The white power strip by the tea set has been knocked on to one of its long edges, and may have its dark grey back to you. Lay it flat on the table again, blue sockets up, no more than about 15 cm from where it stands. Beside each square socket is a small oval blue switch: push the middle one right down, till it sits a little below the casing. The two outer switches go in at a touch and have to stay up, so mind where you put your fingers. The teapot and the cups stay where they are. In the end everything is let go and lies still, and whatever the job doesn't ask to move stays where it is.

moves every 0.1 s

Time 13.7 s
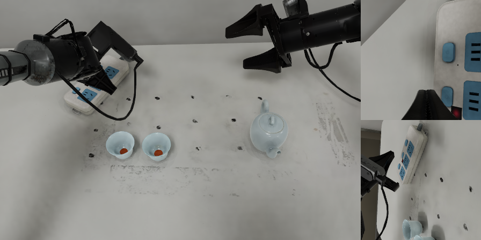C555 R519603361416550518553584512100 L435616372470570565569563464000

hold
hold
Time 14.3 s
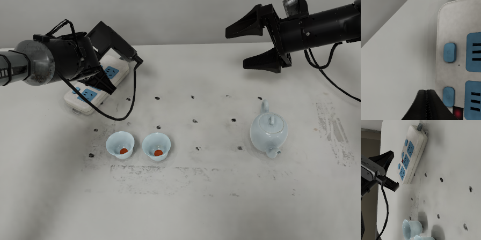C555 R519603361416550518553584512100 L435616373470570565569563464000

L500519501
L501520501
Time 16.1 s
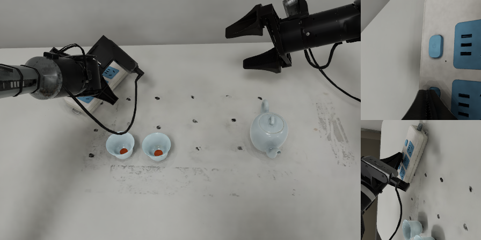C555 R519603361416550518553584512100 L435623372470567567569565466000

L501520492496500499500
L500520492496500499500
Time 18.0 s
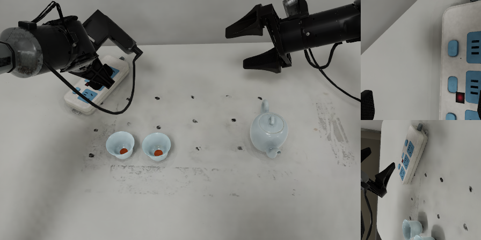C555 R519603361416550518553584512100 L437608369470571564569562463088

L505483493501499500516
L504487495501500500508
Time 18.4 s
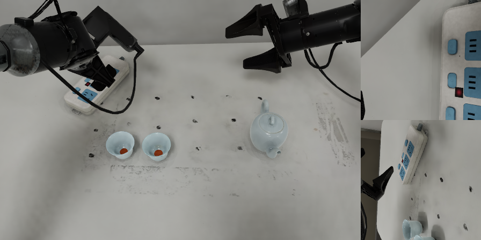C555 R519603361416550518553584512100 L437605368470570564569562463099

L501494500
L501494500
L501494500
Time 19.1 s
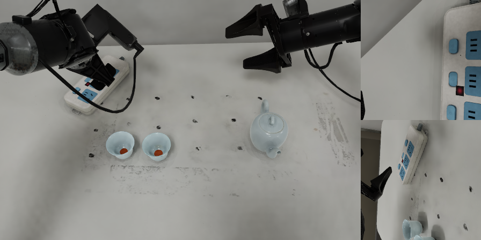C555 R519603361416550518553584512100 L437604368470570564569562464099

hold
hold
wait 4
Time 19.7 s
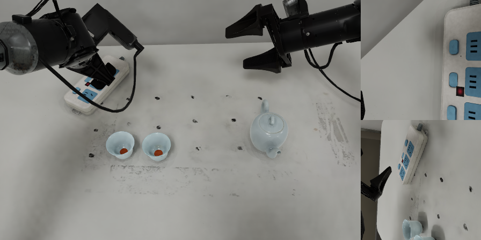C555 R519603361416550518553584512100 L437604368470570565569562464099

hold
hold
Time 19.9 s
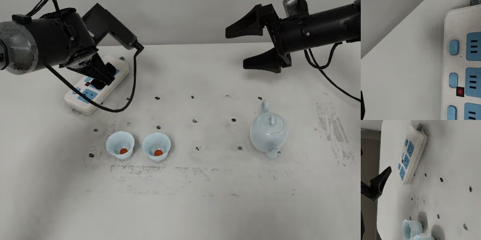C555 R519603361416550518553584512100 L438604368470570565569562464099

hold
hold
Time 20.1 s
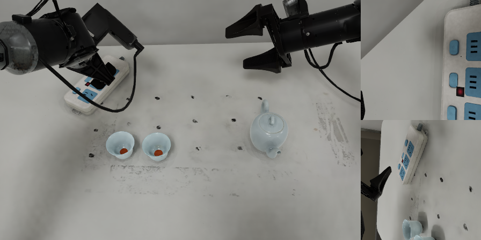C555 R519603361416550518553584512100 L438604368470570565569562464099

hold
hold
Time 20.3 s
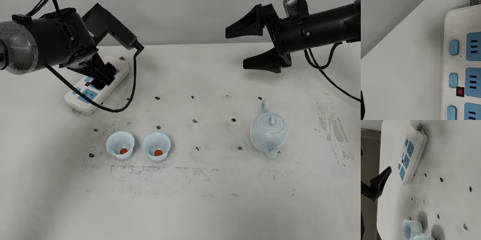C555 R519603361416550518553584512100 L438604368470570565569562464099

hold
hold
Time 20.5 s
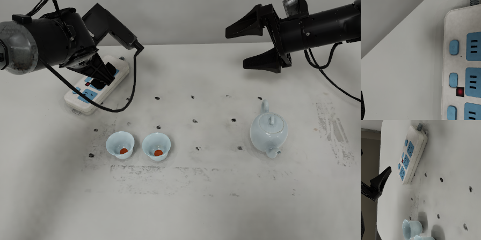C555 R519603361416550518553584512100 L438604368470570565569562464099

hold
hold
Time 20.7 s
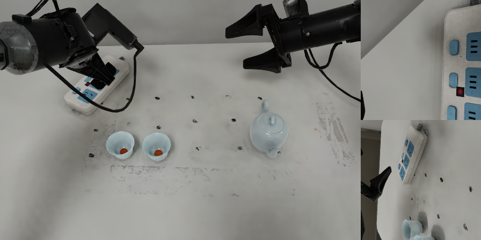C555 R519603361416550518553584512100 L438604368470570565569562464099

done
